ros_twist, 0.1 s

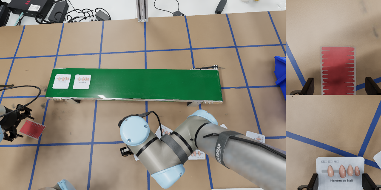R 278 24 36, 0 0 -100, 35 -94 0, 72. L 384 524 42, 0 0 -100, 93 -36 0, 79. Camera 173 -22 811, 41 4 -91, -2 -100 -5

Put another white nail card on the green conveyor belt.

right_twist: {linear: {x: 0.037, y: 0.026, z: 0.012}, angular: {x: 0.00, y: 0.00, z: -0.04}}
right_gripper: {position: 0.063}
left_twist: {linear: {x: 0.000, y: 0.000, z: 0.000}, angular: {x: 0.00, y: 0.00, z: 0.00}}
left_gripper: {position: 0.079}
